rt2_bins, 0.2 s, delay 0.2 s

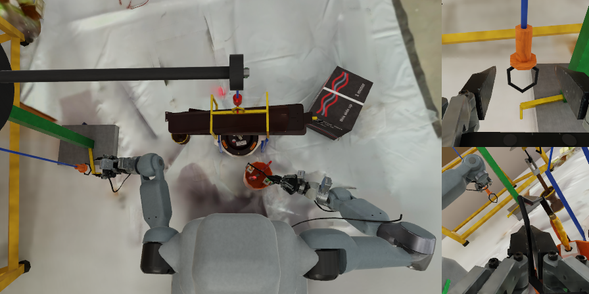R 245 -130 287, 30 95 -6, 80 -29 -53, 6. L 282 627 326, 0 94 -33, 100 0 0, 58. Camera 127 -7 1591, 19 7 -98, 1 -100 -6

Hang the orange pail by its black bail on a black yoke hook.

0 137 109 126 129 126 107 255 128 128 128 128 128 128 106
